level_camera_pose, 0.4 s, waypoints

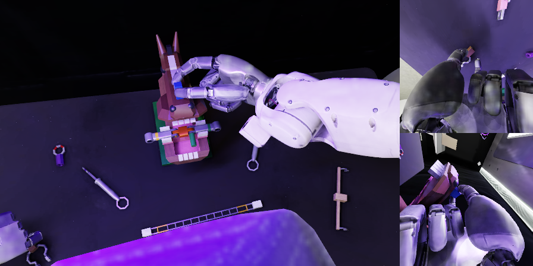R -38 498 324, -97 9 -23, 16 -46 -87, 20, tips -46 -78 193, -45 -110 198, -27 -77 97, -7 -80 92, 12 -87 82. L -390 756 87, -19 96 19, 71 0 70, 29, tips -47 73 189, -45 115 195, -27 81 96, -7 82 90, 12 88 79. Camera 798, 0 91 42, 100 0 0
R491624331403509477516454413020t500500500i500500500m500500500r500500500l500500500 L402689272481596519571500570029t500500500i500500500m500500500r500500500l500500500

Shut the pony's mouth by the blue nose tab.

R491628327403511477517463409019 L403689272481596519571500570032
